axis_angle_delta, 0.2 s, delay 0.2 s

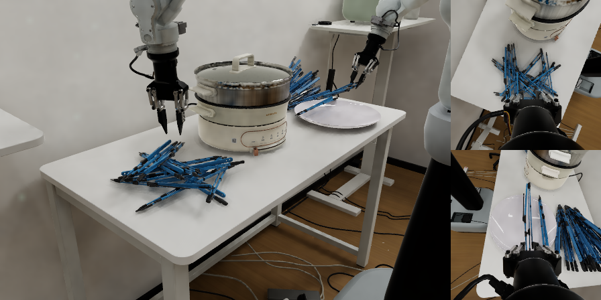R 481 -463 106, 15 42 -89, 99 -2 16, 23. L 544 369 147, 1 -10 -100, -91 -40 4, 35. Camera -132 948 483, 61 -69 -40, -75 -66 0

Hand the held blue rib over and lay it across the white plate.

right position: 3.5 1.8 -2.7; rotation: -0.01 0.78 0.62 1.0; gripper: 0.0
left position: 1.6 2.7 -2.7; rotation: 0.21 0.45 0.87 2.4; gripper: 3.5
